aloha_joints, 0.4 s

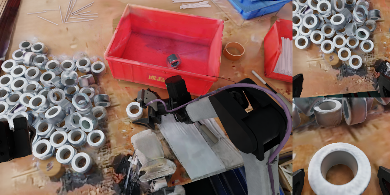R joints 17 131 61 28 -51 -34, 412 10 16, 23 88 -42, 97 -25 -1, 89. L joints 12 74 91 -80 6 11, 273 289 311, 46 -1 -89, -1 -100 1, 90. Camera 100 37 702, 46 -9 -88, -20 -98 0
[0.205, 1.299, 1.590, -1.394, 0.104, 0.188, 1.00, 0.290, 2.282, 1.073, 0.484, -0.894, -0.594, 0.99]

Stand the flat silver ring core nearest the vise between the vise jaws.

[0.205, 1.299, 1.590, -1.394, 0.104, 0.188, 1.00, 0.291, 2.282, 1.073, 0.483, -0.896, -0.593, 0.22]
